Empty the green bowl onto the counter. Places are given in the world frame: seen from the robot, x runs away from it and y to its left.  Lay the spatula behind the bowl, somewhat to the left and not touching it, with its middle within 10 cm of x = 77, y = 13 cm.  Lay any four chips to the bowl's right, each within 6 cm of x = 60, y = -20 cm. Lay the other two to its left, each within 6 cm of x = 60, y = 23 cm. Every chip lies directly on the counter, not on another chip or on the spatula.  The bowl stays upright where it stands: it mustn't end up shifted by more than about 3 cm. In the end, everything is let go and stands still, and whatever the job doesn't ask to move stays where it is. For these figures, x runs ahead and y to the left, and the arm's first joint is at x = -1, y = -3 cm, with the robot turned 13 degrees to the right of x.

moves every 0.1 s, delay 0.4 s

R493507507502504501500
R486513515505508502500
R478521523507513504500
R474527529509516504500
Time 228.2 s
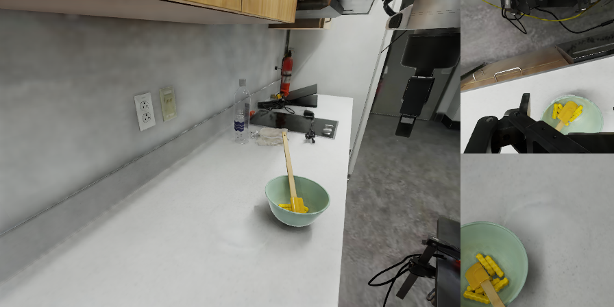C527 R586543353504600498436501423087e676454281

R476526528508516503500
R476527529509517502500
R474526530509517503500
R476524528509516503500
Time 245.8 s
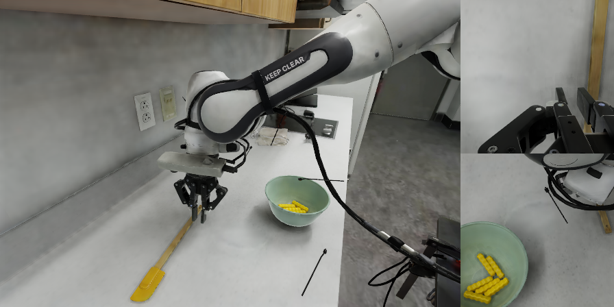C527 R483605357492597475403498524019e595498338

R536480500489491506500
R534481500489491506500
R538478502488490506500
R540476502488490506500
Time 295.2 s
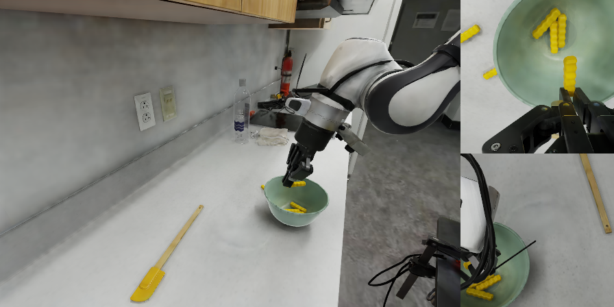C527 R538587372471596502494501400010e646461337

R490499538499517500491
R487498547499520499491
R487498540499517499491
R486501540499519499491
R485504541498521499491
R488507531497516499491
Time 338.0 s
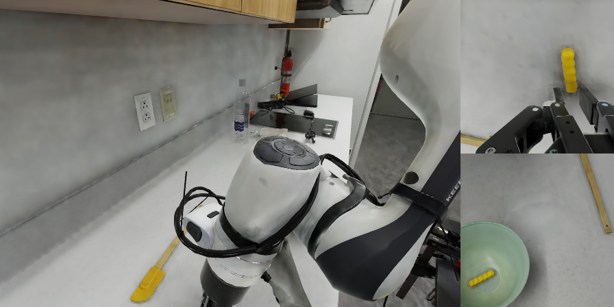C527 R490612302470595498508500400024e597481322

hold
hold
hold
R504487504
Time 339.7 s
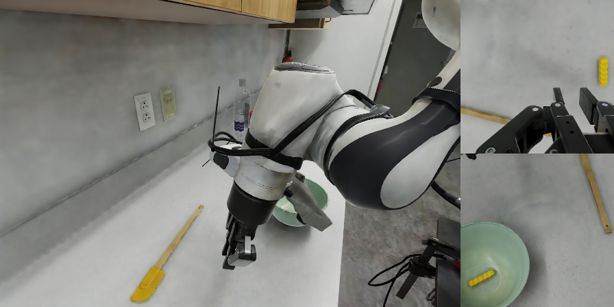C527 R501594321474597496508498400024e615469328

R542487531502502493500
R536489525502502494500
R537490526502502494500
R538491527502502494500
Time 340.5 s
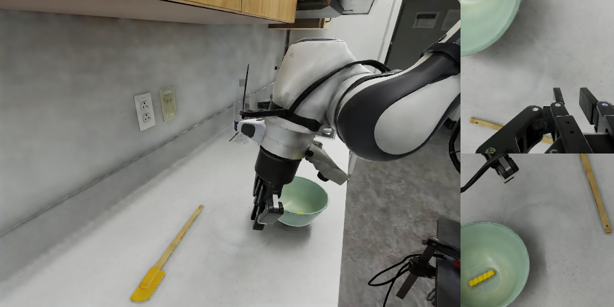C527 R516589340481598497505498400024e626463328

R540493530501502494500
R534494524501502495500e510489480
R535496524501502494500
R536498525501502493500
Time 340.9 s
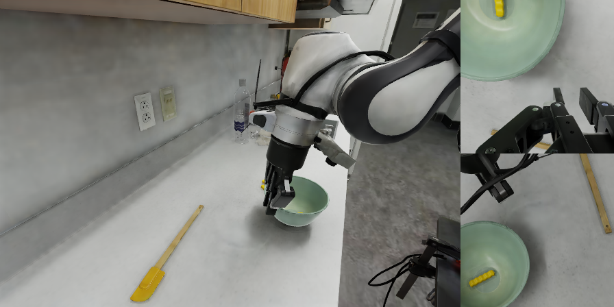C527 R524588349485599498504499400024e630460327

R539499530502502492500
R532498524501502493500
R530508522501502494500
R527518520501502494500
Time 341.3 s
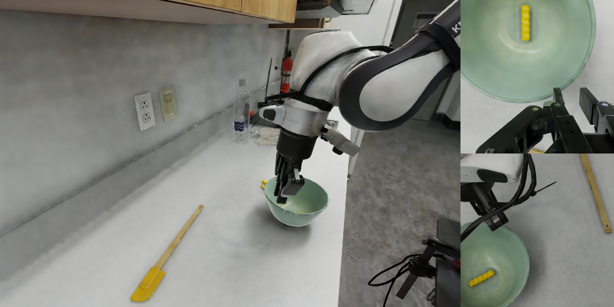C527 R532587358488599498504498400024e633459326

R527525520501502494500
R520534513500502494500
R512536506500502495500
R504534500500503496500
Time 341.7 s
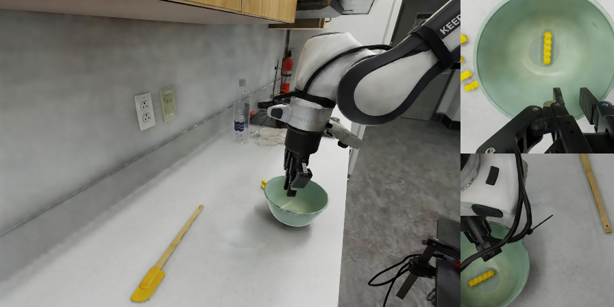C527 R539589366493600499502499400024e634459327

R497528498501504498500
R495521499501504499500
R495516501501504499500
R496513502501504499500
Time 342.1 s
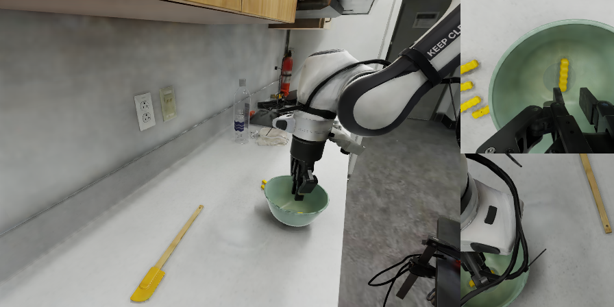C527 R546598371498600499503499400024e633462332

R497511502502504499500
R497511502502503500500
R498511501502503500500
R498511501502503500500
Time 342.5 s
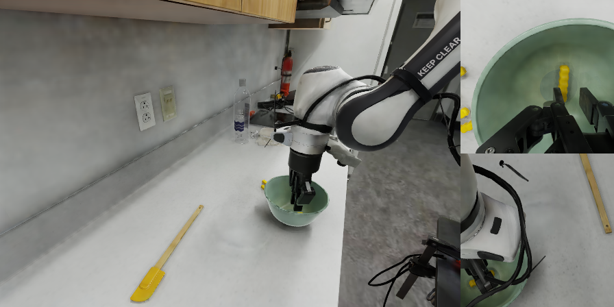C527 R546605370500600498503498400024e631465336

R498508502502504499500
R498505502502504499500
R498502502502504500500
R498501502502504500500
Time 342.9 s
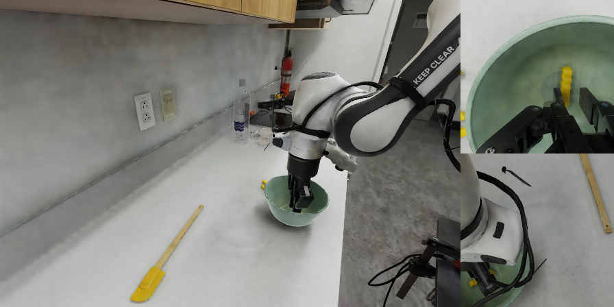C527 R546608370500600498503498400024e630467338

R499501502502503500500
R499501501502503499500
hold
hold
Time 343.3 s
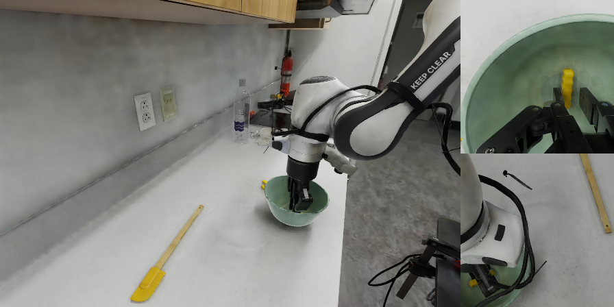C527 R546609370500600498503498400024e629468339

hold
hold
R501499502
R501499501
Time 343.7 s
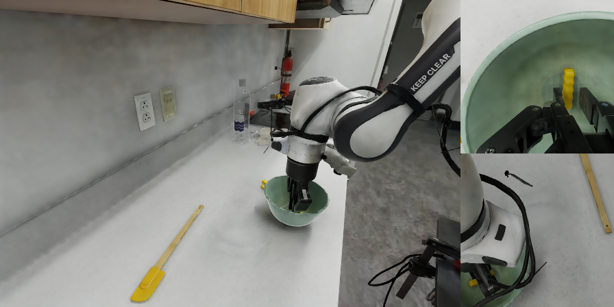C527 R545610370500600500501500400024e628468339

hold
hold
hold
R500501500
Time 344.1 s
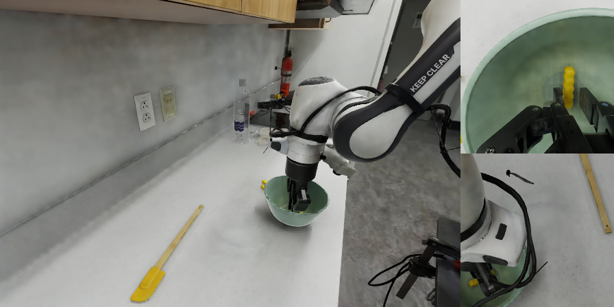C527 R545610370500600500500500400024e628468339

R499503501
R499505501
R499506501
R498507500
R498508499
R498508499
R499508498
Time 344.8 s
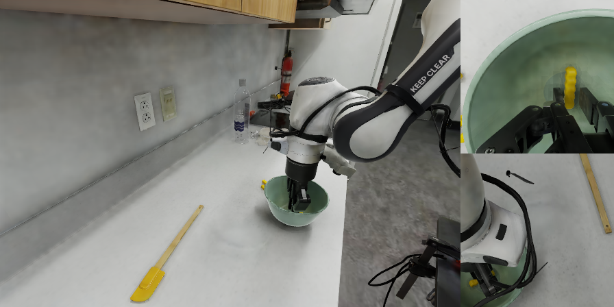C527 R545610371501600500500500400024e628468339

R499506499
R498505499
R498504499
R498504499
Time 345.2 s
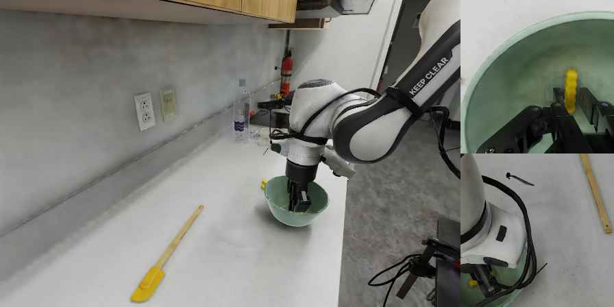C527 R546611371501600500501500400024e627468339

R498503499
R498503499
R498503499
R499503499
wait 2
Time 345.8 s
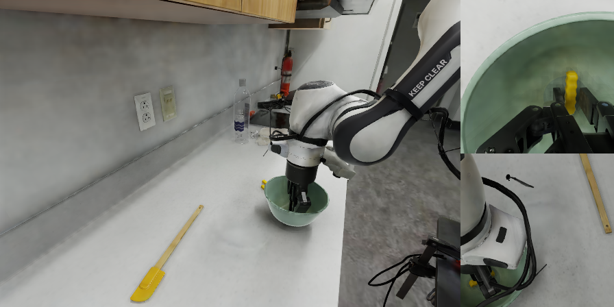C527 R546612371501600500500500400024e627469340

hold
hold
hold
R500499501500500500484
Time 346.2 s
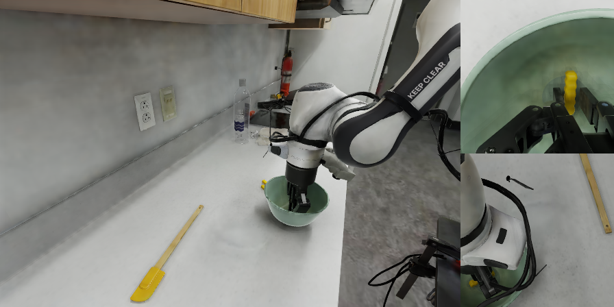C527 R545613370501600500500500400024e627469340

R500499501500500500484
R500499501500500500487
hold
hold
hold
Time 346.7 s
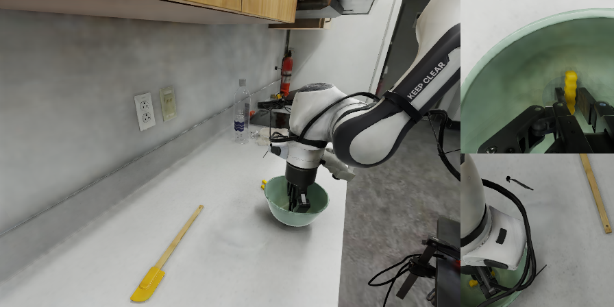C527 R545613370501600500500500400016e627469340

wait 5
R500497500500500500491
R500495500500500500491
R501491500500500500491
R501488499
R498477494
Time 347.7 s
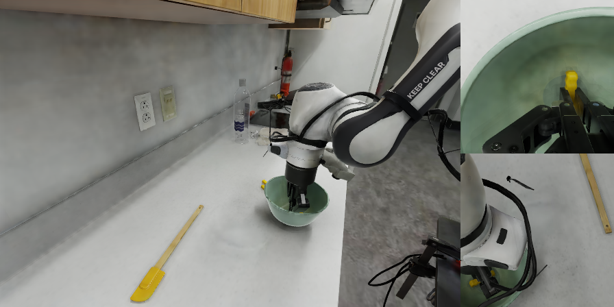C527 R545612371500600500500500400009e627469340

R496466489
R494450484499500500491
R494438482
R497440484500498500491
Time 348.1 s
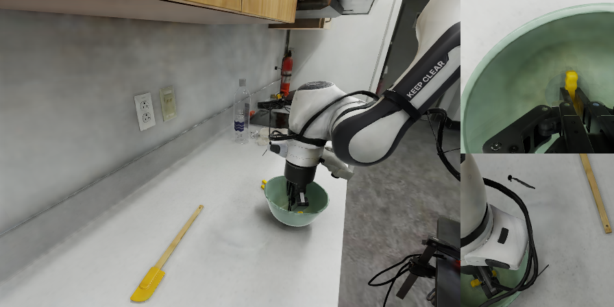C527 R544611371500600501500501400009e627469339

R501446487
R506465491
R509482493
R510494495
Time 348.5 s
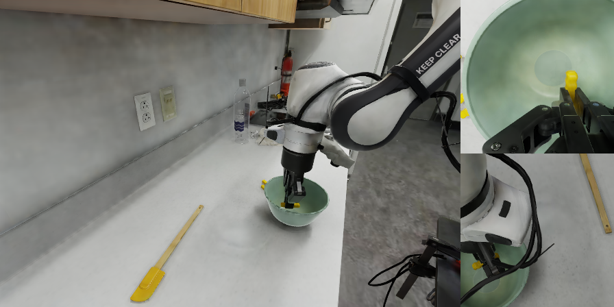C527 R540599368498600500498500400009e629464334

R511499495498498499491
R510500495498498499491
R509499495498498499491
R507498495
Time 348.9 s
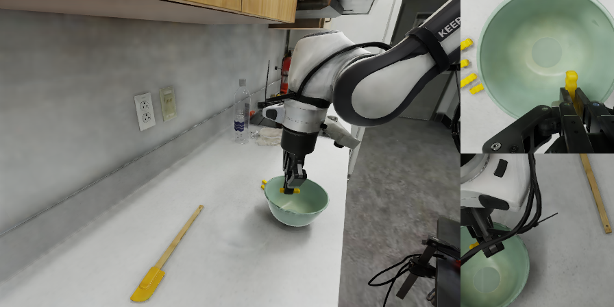C527 R538588366497600502498502400009e632460326

R505497497
R503497498
R502498499
hold
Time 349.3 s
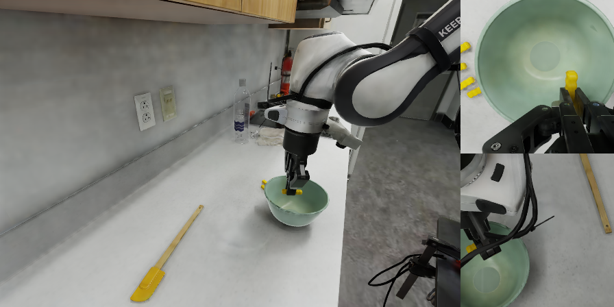C527 R539589365498600500499500400009e633459326

hold
hold
hold
hold
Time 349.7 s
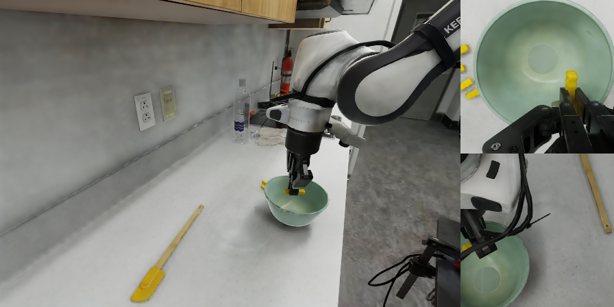C527 R541588365498600500500500400009e633459325

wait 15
R498500501
R498499501
R487499491
R477498480
R468499470
R464500465
R463500464
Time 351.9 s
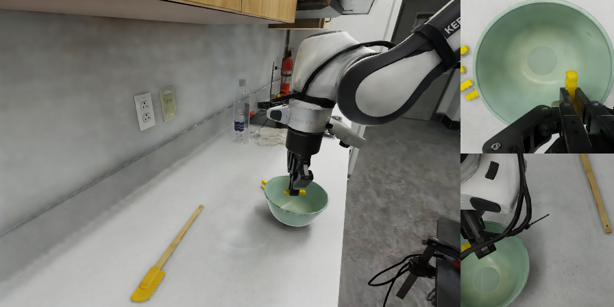C527 R541588364498600500500500400009e633459325

R473501475
R473501477
R472502477501502498491
R468503473501502498491
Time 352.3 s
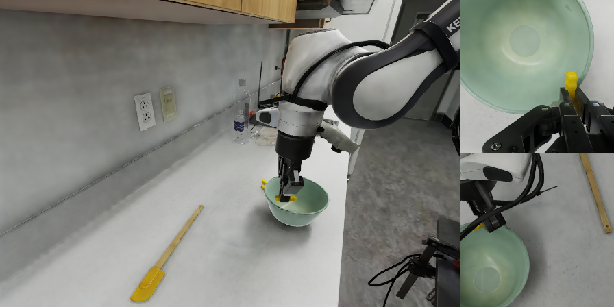C527 R532588356497600499502499400009e630460325

R474503479
R473504478501502499491
R471505478502502499491
R468506474502502498491
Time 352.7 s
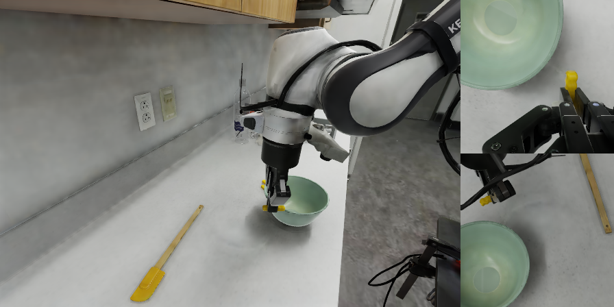C527 R524588348497600499502499400009e626462327

R474506479502502498491
R472508478502502498491
R471509479502503499491
R467511476502503499491
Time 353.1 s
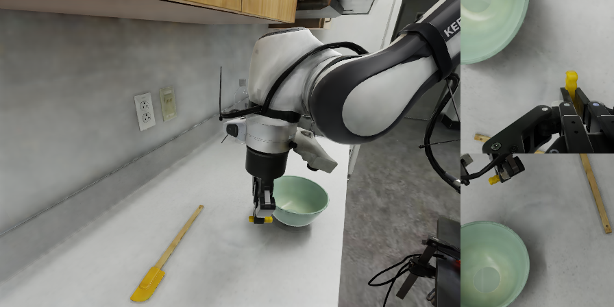C527 R515588339497600498502498400009e621465328

R474509481502502499491
R473514480502502499491
R472517480503502499491
R468521477503502499491e467525492
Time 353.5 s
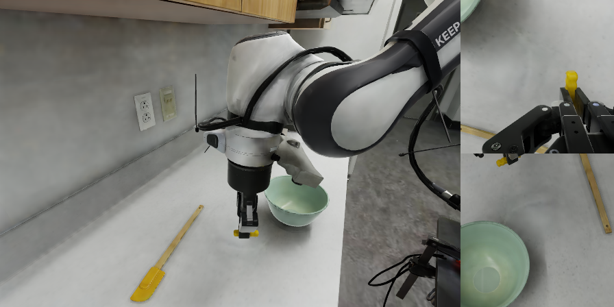C527 R507590331497600498502498400009e615469329

R474518482503502498491
R475522483503502498491
R476525485503502499491
R476527486503502499491
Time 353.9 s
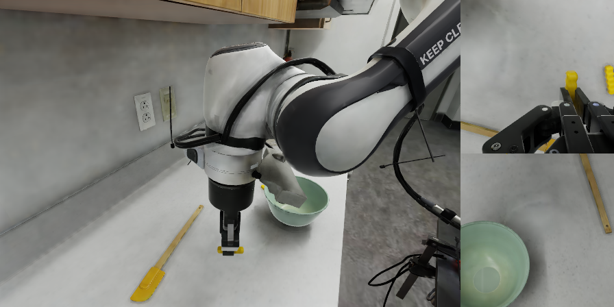C527 R500593323497600498502498400009e608474328

R479526488503502499491
R481524490503502500491
R484521493503503500491
R487517496503503500491
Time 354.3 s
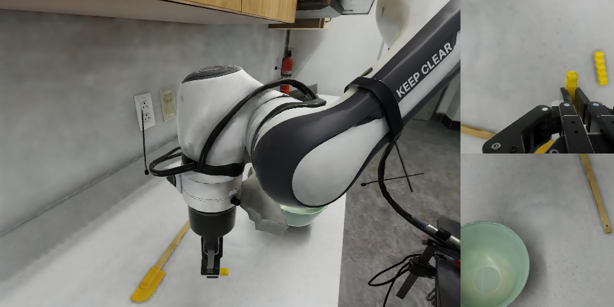C527 R493600317498600498502498400009e601480327

R488514498503502500491
R490511498503502500491
R491509499503502501491
R493508500503502501491
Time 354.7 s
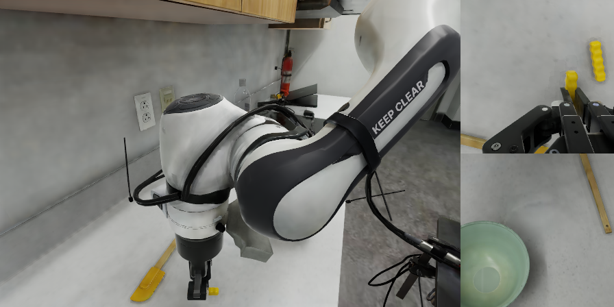C527 R489607313499600498502498400009e595487326

R495509501503502501491
R495510502503502501491
R495508502503502501491
R495505501503502501491
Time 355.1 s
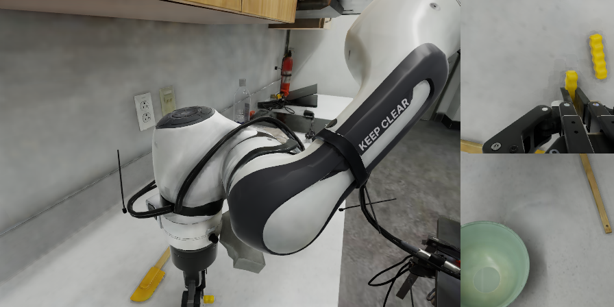C527 R487610311499600497502497400009e593490326

R495503501503502501491
R495501501503502501491
R495501501503502501491
R496501501503502501491
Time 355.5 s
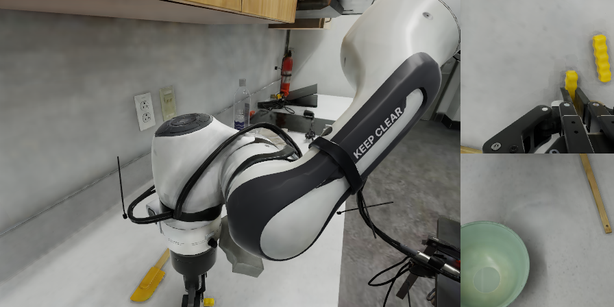C527 R487613311500600497501497400009e592491326

R497501501503501501491
R498501500502501501514
R499500500501500501512
R499500501500500501512
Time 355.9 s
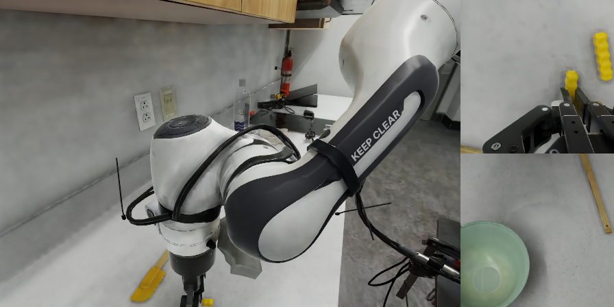C527 R486613312499600498501498400009e591492326

hold
hold
hold
hold
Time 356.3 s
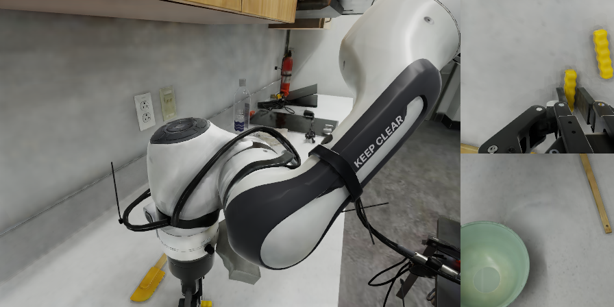C527 R486613311499600500500500400020e591492325

hold
hold
hold
hold
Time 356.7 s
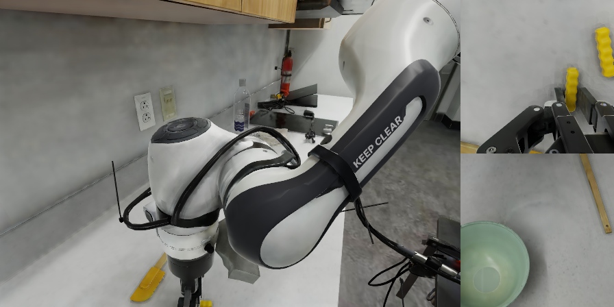C527 R485613312498600500500500400022e591492325

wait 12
R501487500500500500540
R501474500500500500540
R501454501501500499540
R504438502501500497540
R507438501501500496540
R507443500500500496536
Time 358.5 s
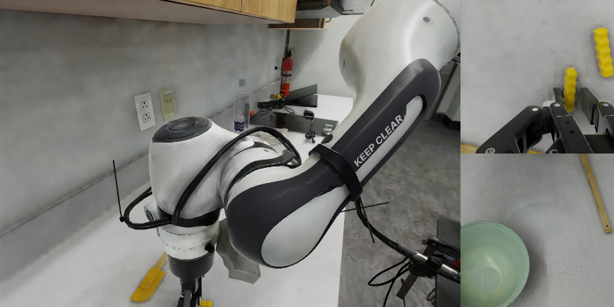C527 R485613311498600499500499400029e592491325

R507463500500500496527
R506481500499500497518
R505493500499500497509
R505498499499500497500
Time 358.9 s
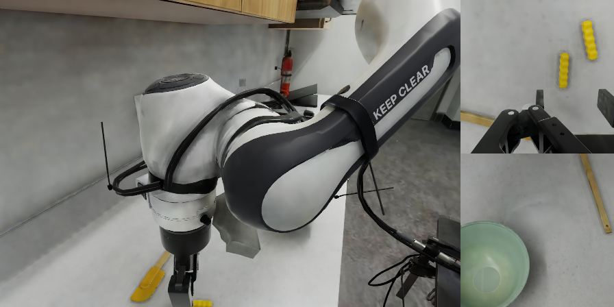C527 R484598312497600500500500400065e595486324

R505499499499500497500
R505499498498500497500
R503498499
R501498500
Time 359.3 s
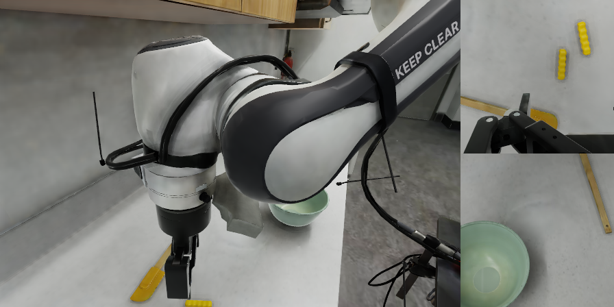C527 R484591312497600501500501400087e597482323

R499497501
R499497501
R499498501
hold
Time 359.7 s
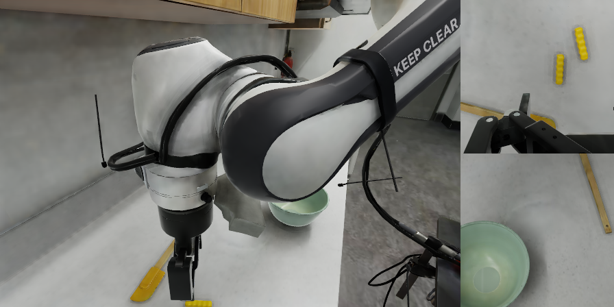C527 R486591311500600500500500400087e597482323

hold
hold
hold
hold
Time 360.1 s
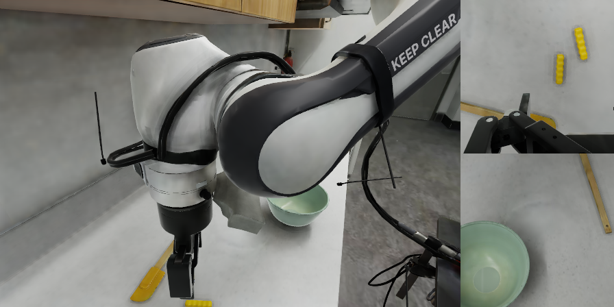C527 R486591312500600499500499400087e597482323

hold
hold
hold
hold
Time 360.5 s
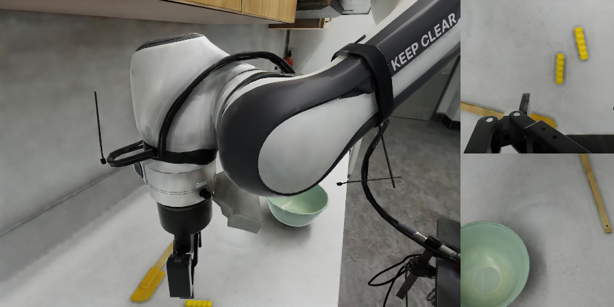C527 R486591312500600499500499400087e597482323

hold
hold
hold
hold
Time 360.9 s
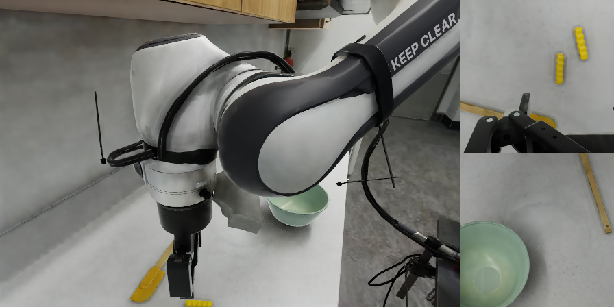C527 R486591312500600499500499400087e597482323

hold
hold
hold
hold
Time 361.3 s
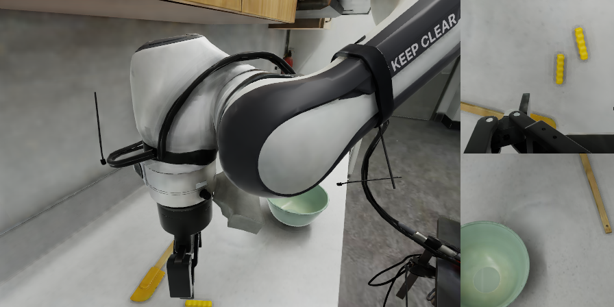C527 R486591312500600499500499400087e597482323

done
